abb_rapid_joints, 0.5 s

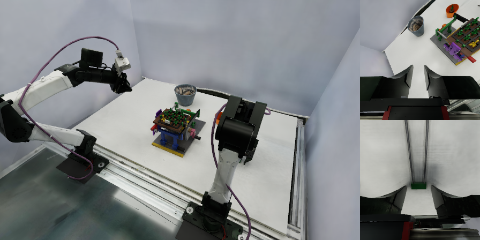R joints -1 100 59 -35 0 2, 318 -305 16, 25 -1 -97, -5 -100 -1, 73. L joints -7 49 55 -32 16 31, 283 241 266, 82 -38 -42, -53 -77 -35, 33. Camera -290 -340 692, 68 37 -63, 47 -88 -1
T_ROB_R: MoveAbsJ [-0.5,100.0,59.3,-34.7,0.2,2.4], vmax, fine, tool0;
T_ROB_R: g_MoveTo 73.4;
T_ROB_L: MoveAbsJ [-7.1,48.6,54.6,-31.9,16.2,30.5], vmax, fine, tool0;
T_ROB_L: g_MoveTo 33.4;

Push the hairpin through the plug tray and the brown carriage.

T_ROB_R: g_MoveTo 32.6;
T_ROB_L: MoveAbsJ [-7.0,48.0,54.2,-31.1,16.9,30.8], vmax, fine, tool0;
